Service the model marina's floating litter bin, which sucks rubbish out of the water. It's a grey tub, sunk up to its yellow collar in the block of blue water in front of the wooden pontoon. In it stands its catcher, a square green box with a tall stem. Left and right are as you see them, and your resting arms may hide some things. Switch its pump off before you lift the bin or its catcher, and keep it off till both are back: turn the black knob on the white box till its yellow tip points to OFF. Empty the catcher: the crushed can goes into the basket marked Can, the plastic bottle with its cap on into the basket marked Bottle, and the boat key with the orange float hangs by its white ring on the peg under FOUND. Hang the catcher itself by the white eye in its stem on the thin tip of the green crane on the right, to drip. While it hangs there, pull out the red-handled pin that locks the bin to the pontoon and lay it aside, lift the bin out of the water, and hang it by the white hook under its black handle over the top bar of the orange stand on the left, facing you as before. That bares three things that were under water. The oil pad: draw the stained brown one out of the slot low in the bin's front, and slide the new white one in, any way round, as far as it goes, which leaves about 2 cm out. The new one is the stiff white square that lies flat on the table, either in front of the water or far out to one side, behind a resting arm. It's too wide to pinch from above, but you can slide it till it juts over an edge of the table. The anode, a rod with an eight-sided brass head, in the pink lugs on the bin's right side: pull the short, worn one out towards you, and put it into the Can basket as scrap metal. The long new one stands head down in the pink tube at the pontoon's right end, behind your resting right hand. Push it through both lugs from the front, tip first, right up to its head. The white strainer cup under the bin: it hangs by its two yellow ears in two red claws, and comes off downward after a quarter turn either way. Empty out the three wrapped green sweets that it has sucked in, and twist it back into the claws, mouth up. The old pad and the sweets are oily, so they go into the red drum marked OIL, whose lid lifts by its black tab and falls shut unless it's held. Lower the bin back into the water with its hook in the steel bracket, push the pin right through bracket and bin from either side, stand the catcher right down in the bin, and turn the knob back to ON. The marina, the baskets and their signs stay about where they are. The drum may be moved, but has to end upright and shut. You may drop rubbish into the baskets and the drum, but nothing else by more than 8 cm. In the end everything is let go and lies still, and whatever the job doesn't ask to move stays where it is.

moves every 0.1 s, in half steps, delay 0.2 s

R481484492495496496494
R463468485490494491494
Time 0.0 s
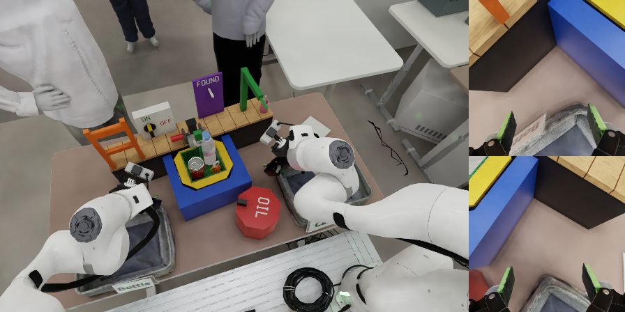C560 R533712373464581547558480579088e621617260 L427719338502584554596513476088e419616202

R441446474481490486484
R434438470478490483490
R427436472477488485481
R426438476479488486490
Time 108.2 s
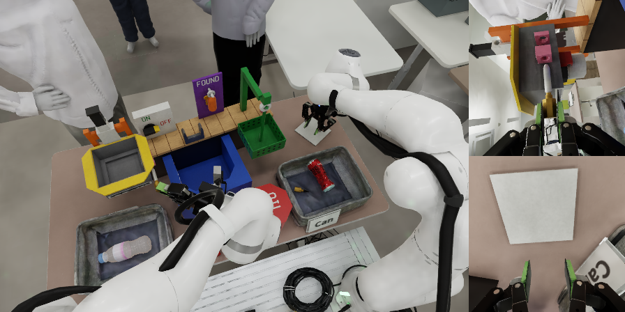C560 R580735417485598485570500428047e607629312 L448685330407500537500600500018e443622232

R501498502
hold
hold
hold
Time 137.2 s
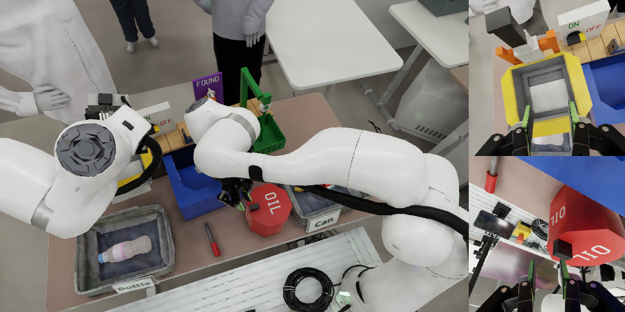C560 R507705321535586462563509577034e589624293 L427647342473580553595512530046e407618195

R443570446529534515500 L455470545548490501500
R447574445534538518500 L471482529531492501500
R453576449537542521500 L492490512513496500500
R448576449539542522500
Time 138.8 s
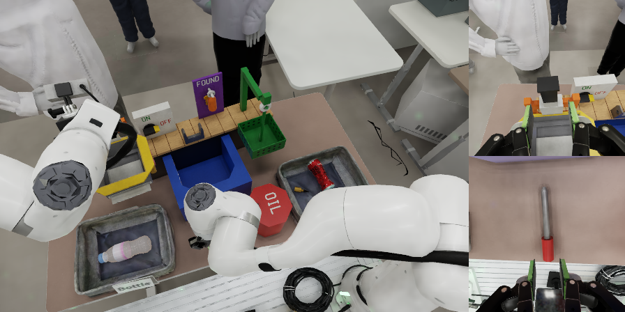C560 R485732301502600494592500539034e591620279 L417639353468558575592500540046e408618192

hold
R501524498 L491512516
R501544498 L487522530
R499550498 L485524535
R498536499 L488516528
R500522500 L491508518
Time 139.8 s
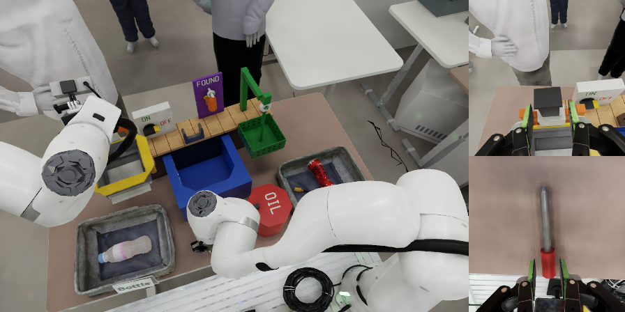C560 R486743300503600493592501539034e588622283 L414645361468558575592500540046e410617198

R500516500 L495506511
R498514499 L495506509
R498510501 L496502507
R499504502 L494500505
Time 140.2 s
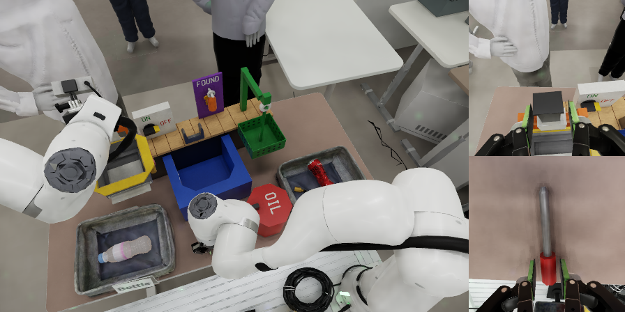C560 R486746300502600493592501539034e587623284 L413647363468558575592500540046e411616199

R499502502502500501466 L497500503501502502460
R500502500502500501466 L497500503501502502460
R500502500502500501469 L498500501502502501460
R500502500502500501479 L498500501500500500468
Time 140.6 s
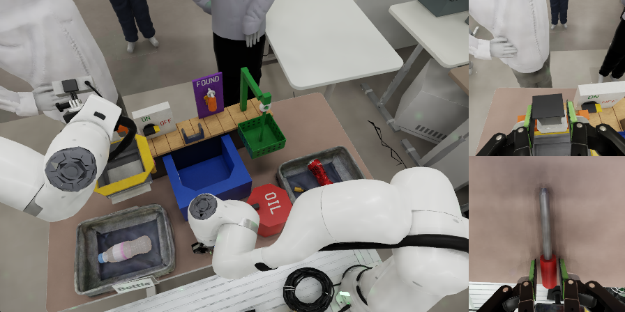C560 R486747300502600493592501539021e586623285 L413647363468558575592501539032e411616200

R500502500502500501480 L498500501500500500473
R500502500502500501480 L498500499500500500473
R500474500 L499500502497500497473
R500448500 L499500502491500495490
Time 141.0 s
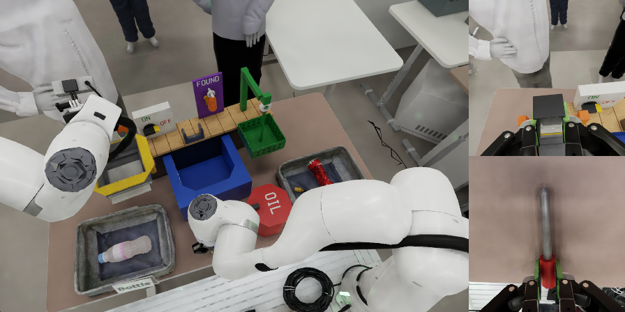C560 R486747300502600493592501539020e587623284 L412646363468558575592501539028e411616200

R502410499 L499498502485500494490
R503396497 L499494502481500492490
R514396508501494502490 L499486502483502493490
R525402520505488506490 L499476502489502495490
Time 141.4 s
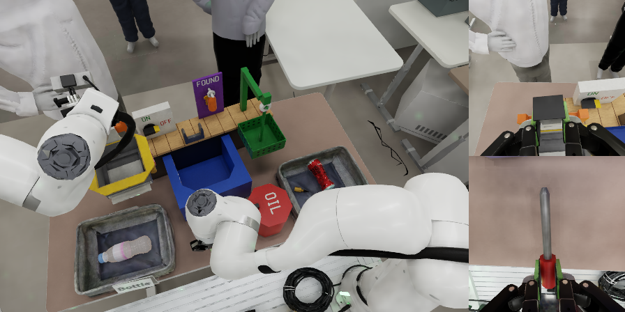C560 R485734300502600494592501539020e592620279 L412647363470564570592500540028e411616202

R549420537512480510490 L498462501
R562432545515472513490 L498456499
R572448552516468515490 L500464500
R569452556518466518490 L500474500
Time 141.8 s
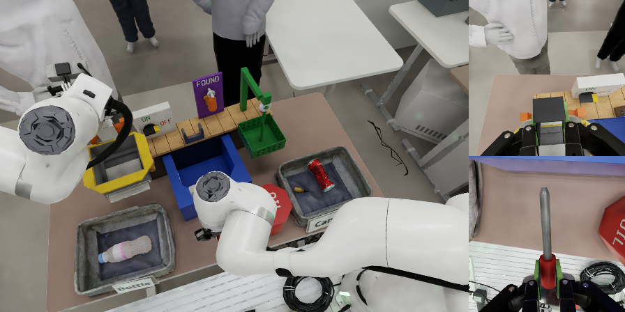C560 R494713308496600502585502552020e605618265 L412642363472570565592500539028e411616205

R571454556516464517490 L502482494498500499490
R570452554516462515490 L503480488
R570450554513456512490 L517478478498500499490
R570452554514452508490 L527478471498502499490
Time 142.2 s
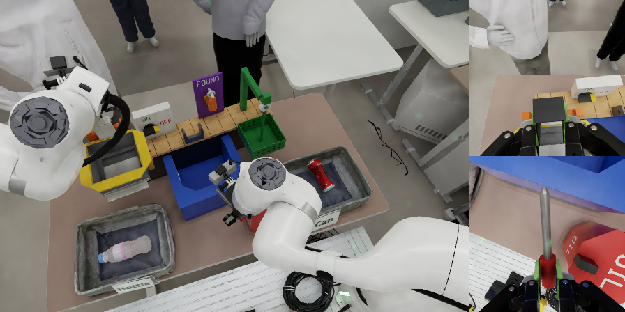C560 R507703319484598511570503572021e620618253 L413639363472571564592500539028e411616205

R570452554512448503490 L556488485
R572450554513444500490 L576496510
R568450553511440497490 L596506536
R568452553512438493490 L595508547
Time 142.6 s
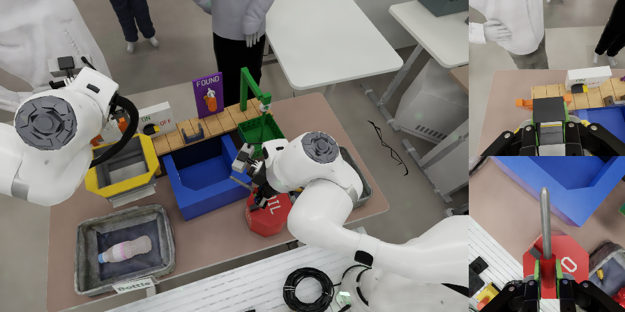C560 R523691332474596513532496595021e633621248 L424638359474573563592500538028e413616206

R564452550511436491490 L592504548500498500490
R564452550512436489490 L591502544
R548464537507454492490 L590506547
R530476526504472495490 L587514551
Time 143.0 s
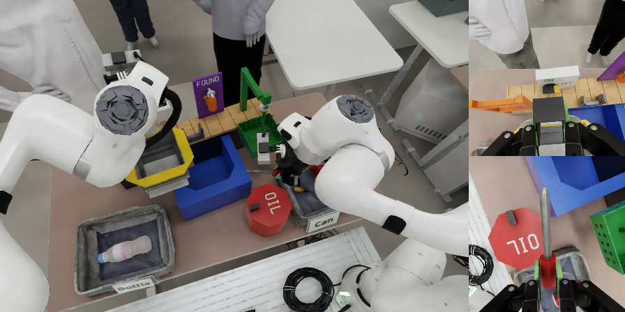C560 R537681344474596509483486598021e639622251 L446642369473573562592501539028e421616218

R508490509503486497490 L576528560
R505496504 L571534565
L548524550
L530510534
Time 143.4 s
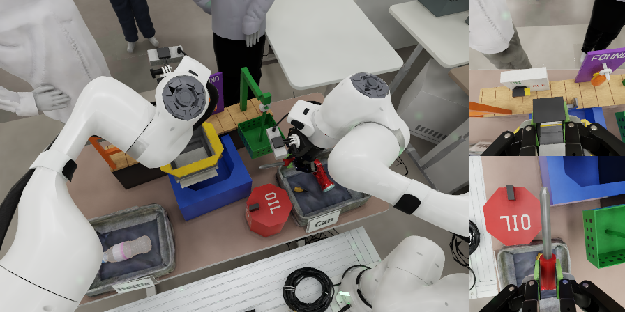C560 R541678347475597508471485595021e640622254 L464651380473574562592501539028e429619231

L507492512
L497488503
L496488501
L496488501
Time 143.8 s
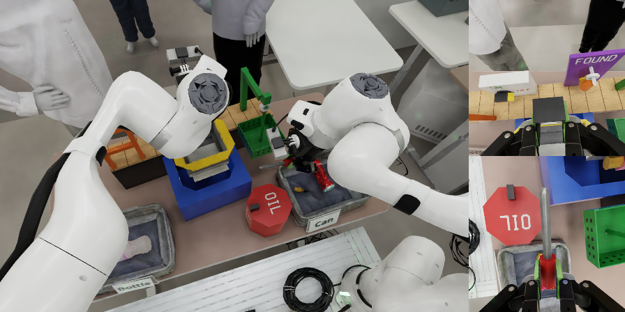C560 R541678347475597508471485595021e640622254 L468653385473573562592501539028e432622238

L496488501
L496488501
L496488501
L496492499
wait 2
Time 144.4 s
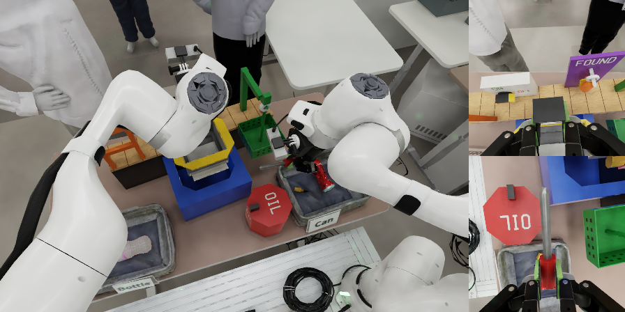C560 R541678347475597508471485595021e640622254 L468652385473573563592500539028e432622237

hold
L499528502
L498558506502500501490
L498576508504500501490
L498568508506500500490
L496548507508500502490
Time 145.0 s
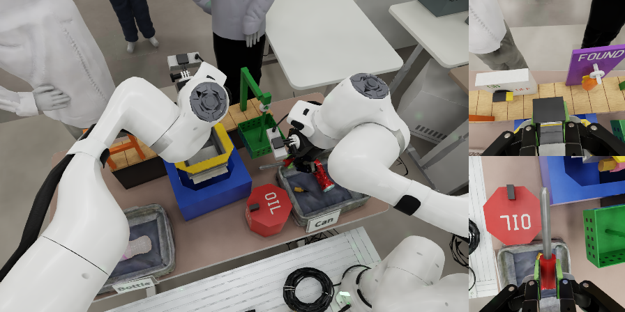C560 R541678347475597508471485595021e640622254 L467663385472572563592501539028e432622237

L496540507508500502490
L497546503
L501556502
L499558502
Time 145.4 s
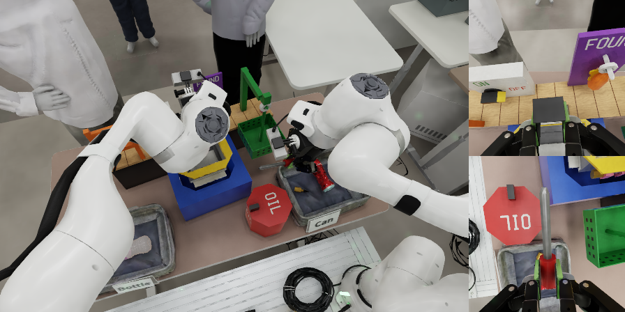C560 R541678347475597508471485595021e640622254 L467673386471570566592501540028e432622237

L501546504
L499532502
L499526502
L499524502
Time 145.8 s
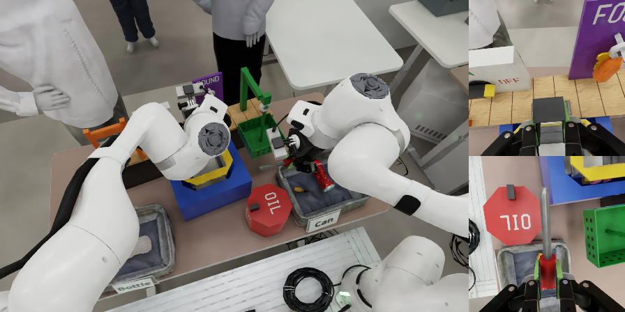C560 R541678347475597508471485595021e640622254 L467683386471570566592501539028e432622239

L499520504
L499510504
L499508502
L501510502
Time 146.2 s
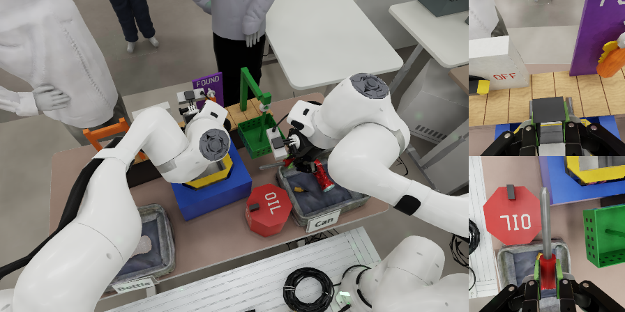C560 R541678347475597508471485595021e640622254 L467687386471570566592501539028e432622239

L501516502
L499516502
L499512502
L499508502
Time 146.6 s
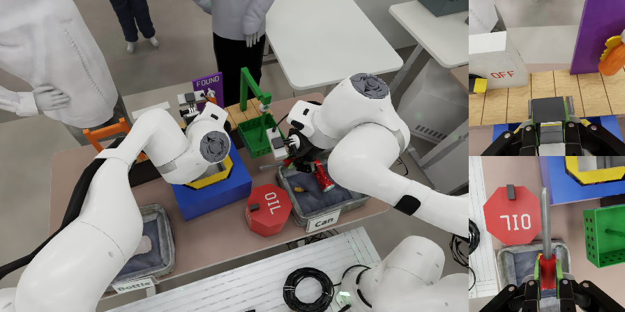C560 R541678347475597508471485595021e640622254 L467690386471569566592501539028e432623240

L499508502
L499508502
L499508502
L499508502
L499508502
L499508502
L499508502
L499508502498500499518
L500508500498500499518
L499508502498500499518
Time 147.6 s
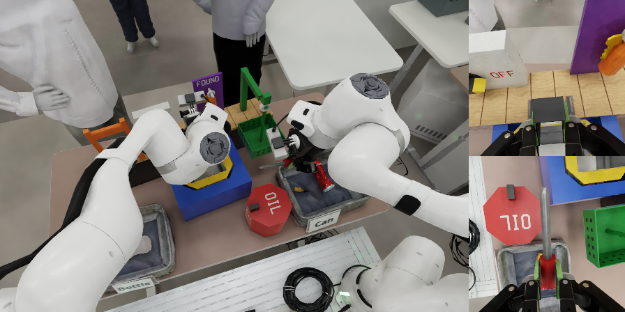C560 R541678347475597508471485595021e640622254 L467690386471569566592500539028e432623240

L501506502498500499510
L508492488
L512480474
L516462453
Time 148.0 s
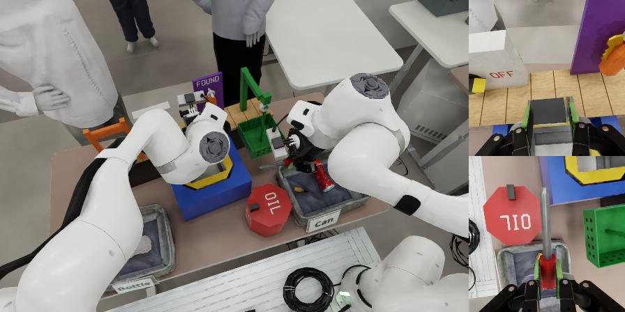C560 R541678347475597508471485595021e640622254 L467690386472569566592500539045e432622239

L515454442500500500500
R471500500502494501490 L476468433507492498490
R442500500504486499490 L438486426514484496490
R409500525510488495490 L418498424518482497483
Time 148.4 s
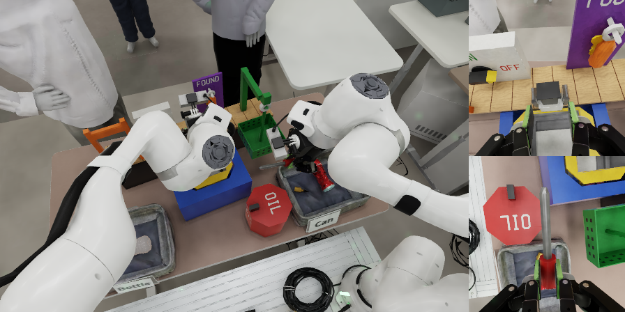C560 R540678346475596508469484594021e637621256 L468679376471568567591498541042e428619229

R401500554513496491490 L424496426518484495490
R402498571516500488490 L425496430518484495483
R408496571518502489490 L423496429518484495490
R415496577517504491490 L423494427520484497483
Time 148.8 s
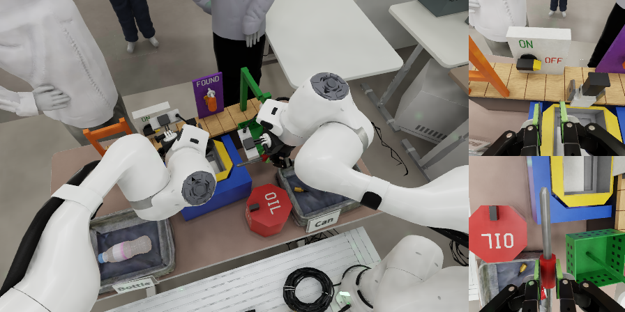C560 R520678355480597516463477590021e625618265 L451677361464560572584489552022e419616212

R419502583515504490490 L423494427520482497490
R436516596510502493490 L443498446513486498489
R451524604507500496490 L463500464507492498500
R476532610 L485502487
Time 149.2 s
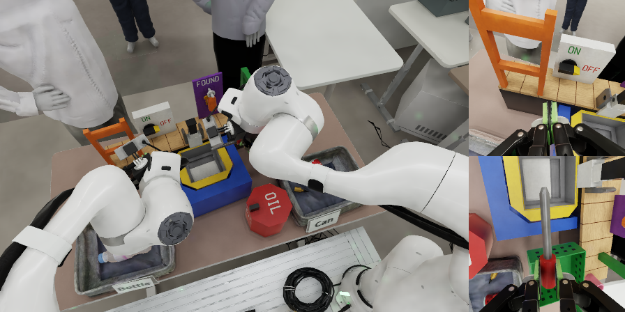C560 R503680372487595527463470588021e607617278 L435675347457551574577479560003e413617197

R483536608 L495506494
R485542594 L502506499
R486544581 L501506498
R488546547 L500504500
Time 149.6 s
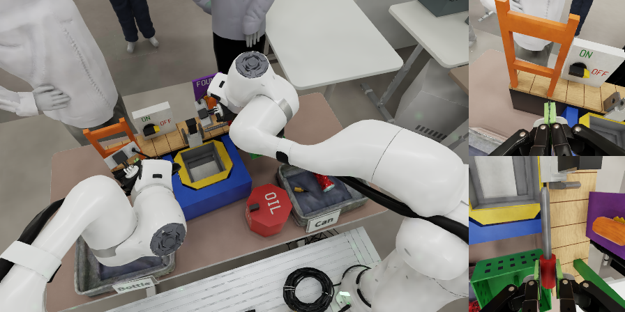C560 R500688394488595529463468587021e595621289 L434675345456550574576477561000e412617193

R491546522 L500504500
R494536507
R498526506 L500504500
R500510506 L500504500
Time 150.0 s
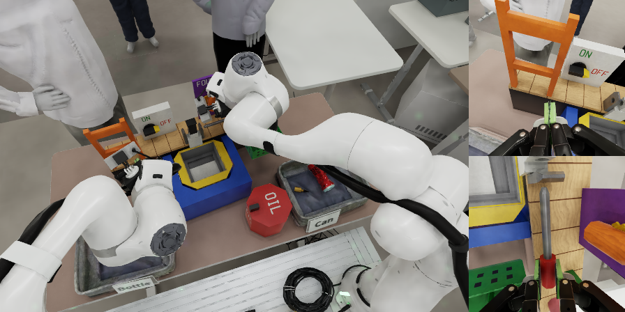C560 R498697400488595529463468587021e589625295 L434675345456550574576477561000e412617193

R499504502 L500504500
hold
hold
hold
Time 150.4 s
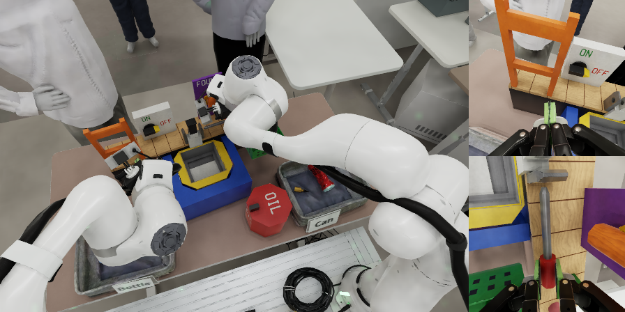C560 R498698401488595529463468587021e589625296 L434675345456550574576478561000e412617193

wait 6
R492500498
R487500496
R479502492
R478500491502500501490
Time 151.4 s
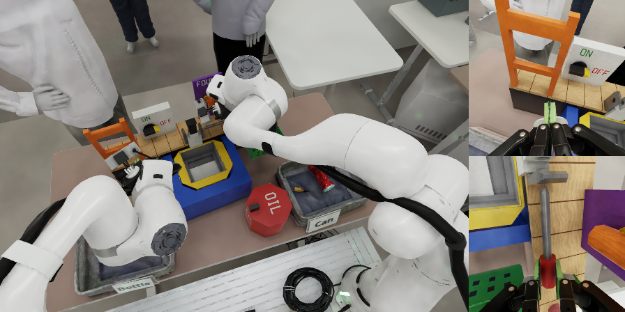C560 R496698401487595529463468587021e588625296 L434675345456550574576478561000e412617193

R469498487515500505490
R461498484526500510490
R458500479531502513490
R467500484530502513490
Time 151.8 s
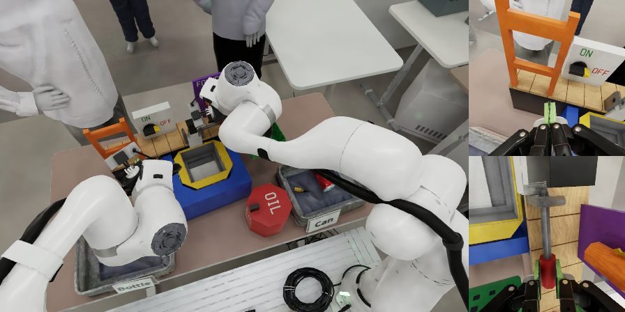C560 R489698398483591537464459584021e588625294 L434675345456550574576478561000e412617193

R482500491519500506490
R486500492515500505490
R485498494515502505490
R478500489517502507490
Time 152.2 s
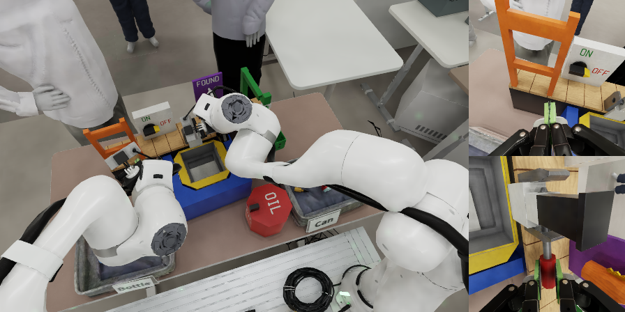C560 R484698396478584550467445577021e589623291 L434675345456550574576478561000e412617193

R485500494513500506490
R495498496506500502490
R495498496506500502490
R491498495506500502490
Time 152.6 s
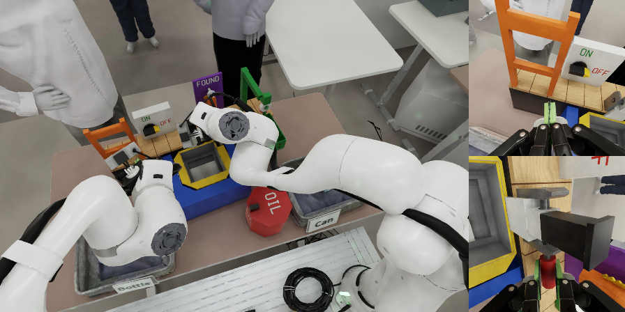C560 R480698394475578558469437571021e589623290 L434675345456550574576478561000e412617193

R487500494507500504490
R487500494505500504490
R493500496
hold
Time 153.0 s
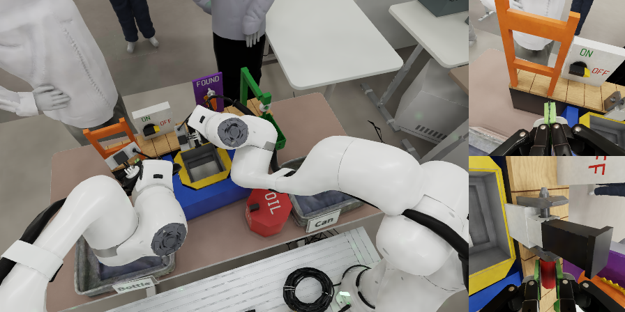C560 R478698393473575561470434569021e589623290 L434675345456550574576478561000e412617193

hold
hold
hold
hold
hold
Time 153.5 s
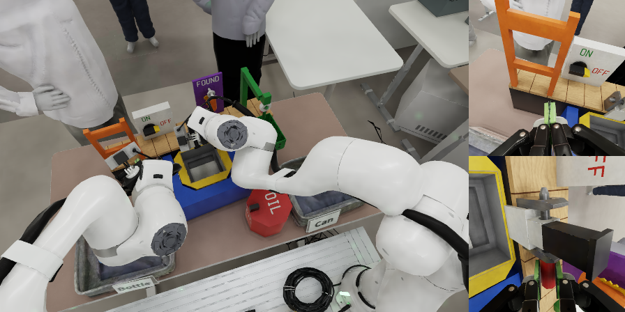C560 R478698393473575561471433569021e588623290 L434675345456550574576478561000e412617193

hold
hold
R497498497502500501516
R497498497502500501516
R497500497500500500516
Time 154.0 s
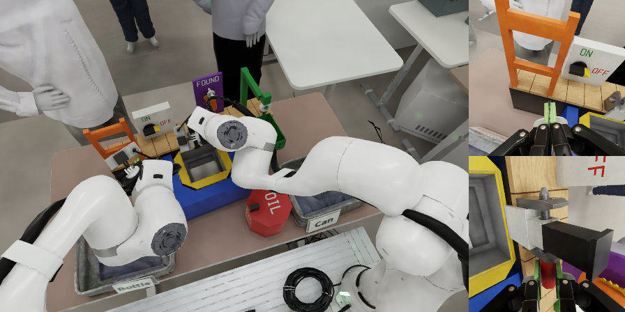C560 R478698393474574561471433568021e588623290 L434675345456550574576478561000e412617193

R505502504501500498508
R514486494
R520470481
R536450463499504502500
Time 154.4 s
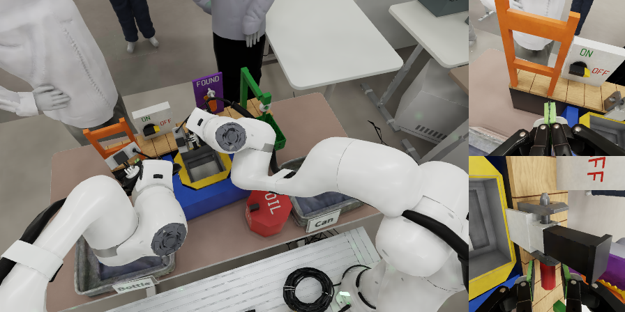C560 R477697392473574562470432568037e590622288 L434675345456550574576478561000e412617193

R545442455499506504500
R559432455503522518500
R572426461506538531500
R582424464510544536504
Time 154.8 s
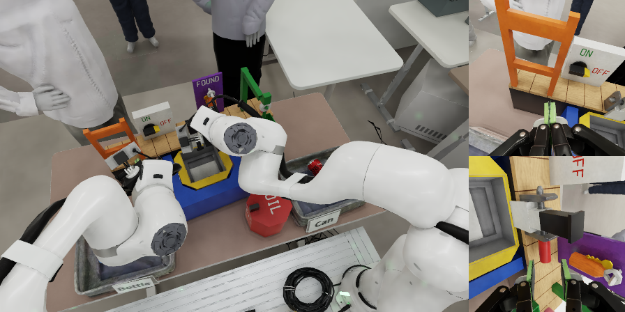C560 R484684384473572564481431570037e600619281 L434675345456550574576478561000e412617193

R580426463510544536500
R579426467507546540506
R582426470504546543500
R582432483497544547500
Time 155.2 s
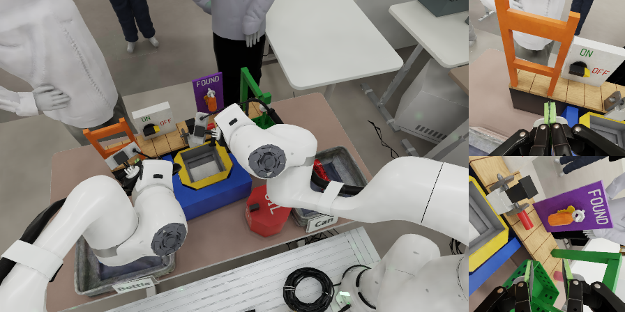C560 R500666376477560577526428564041e617617270 L434675345456550574576478561000e412617193

R582440491491544552500
R572456504482538555500
R566466511475534555500
R561474520471528556500
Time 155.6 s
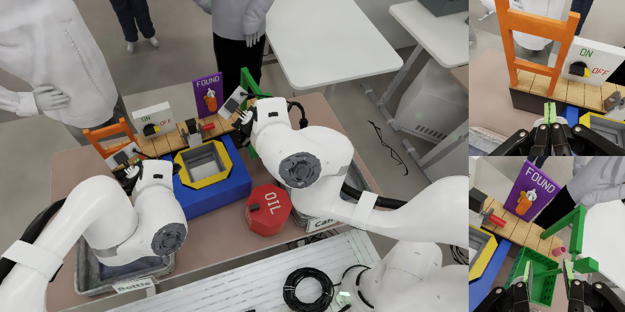C560 R516652374479556580571452552043e629618261 L434675345456550574576478561000e412617193

R558476523470526558500
R542486514479518542500
R531494509488512526500
R510502501492506512500
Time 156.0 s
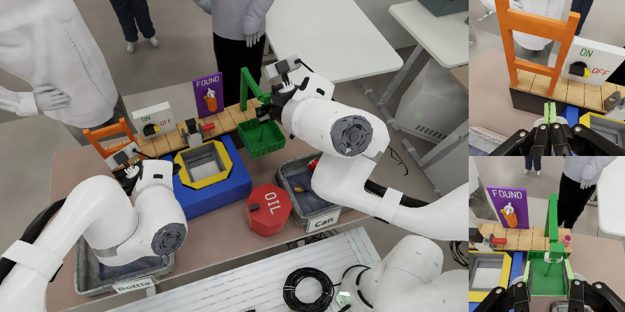C560 R527646379470561573591495541043e636620257 L434675345456550574576478561000e412617193

R508502502
R504504499
R504502499
R504502499
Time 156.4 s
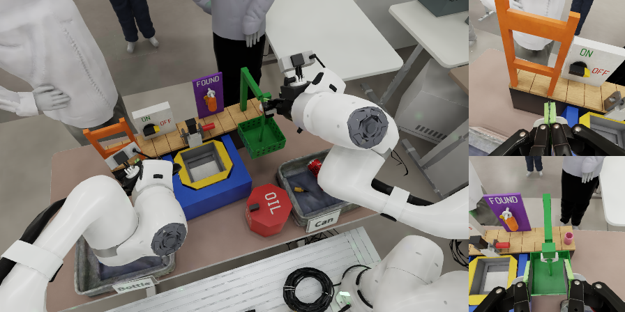C560 R528646379468562572592501539043e638621257 L434675345456550574576478561000e412617193

R504502499
R504504499
R504504499
R504504499
R504504499
R504504499
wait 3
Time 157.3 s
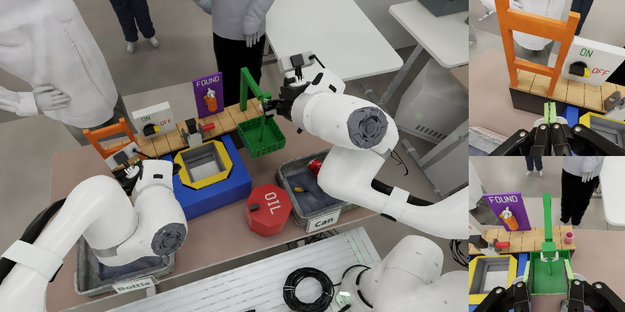C560 R528646379469562572592501539043e638621257 L434675345456550574576478561000e412617193

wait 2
R493512517
R487524530
R484526535
R488518528
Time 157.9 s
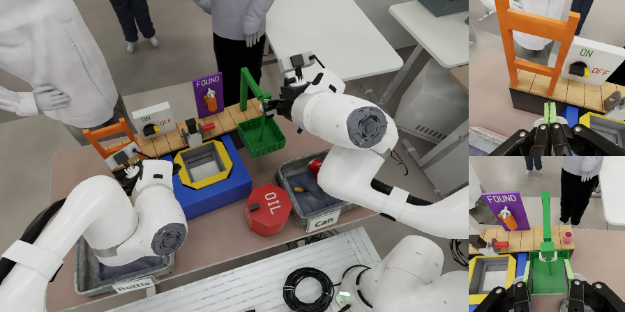C560 R527649381469562572592501539043e636620257 L434675345456550574576478561000e412617193

R492510519
R493510517
R491510516
R494506515
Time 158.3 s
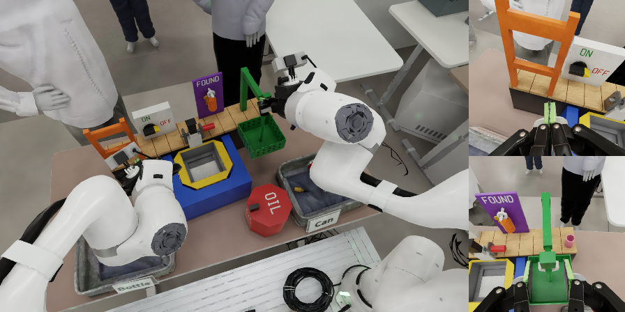C560 R526652385469562572592501539043e633619260 L434675345456550574576478561000e412617193

R494506513
R494508515
R495506511
R496502507
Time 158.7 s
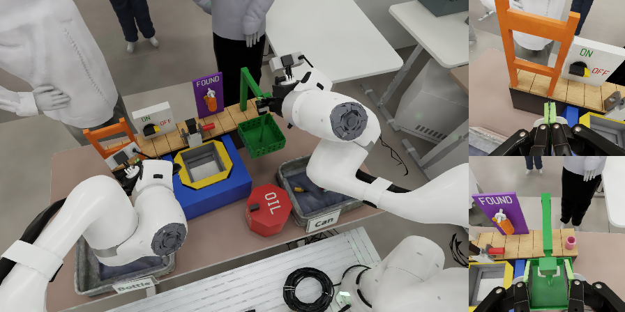C560 R525654387469562572592501539043e631618262 L434675345456550574576478561000e412617193

R498500506
R499500504501500498460
R499500504501500498460
R497498503500500500460
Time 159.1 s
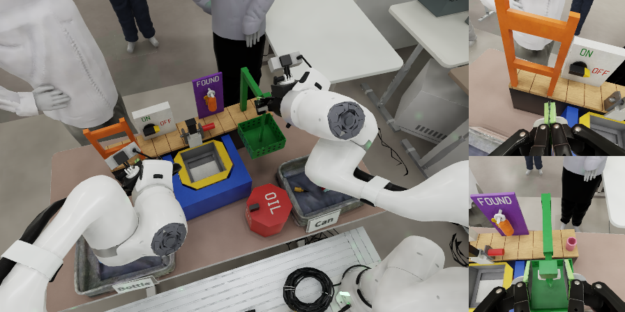C560 R524655388469562572592501539040e630618262 L434675345456550574576478561000e412617193

R498500501500500500470
R498502501500500500477
R498500501500500500477
R498500501500500500477
